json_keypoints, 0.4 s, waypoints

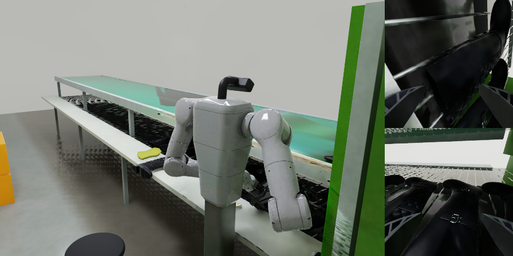R 358 -206 95, 95 14 -27, 14 -99 -2, 89. L 361 -3 35, 67 -30 -68, 62 -29 73, 89. Camera -867 -767 785, 65 72 -25, 75 -67 0
{"right": {"points": [243.8, -221.8, 126.8, 350.9, -151.4, 95.7, 365.7, -259.7, 93.8]}, "left": {"points": [281.3, 32.7, 116.4, 395.3, -18.6, 74.5, 327.7, 12.6, -5.4]}}

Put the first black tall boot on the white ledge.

{"left": {"points": [282.2, 31.9, 116.0, 396.5, -19.7, 74.9, 328.9, 11.4, -5.8]}}
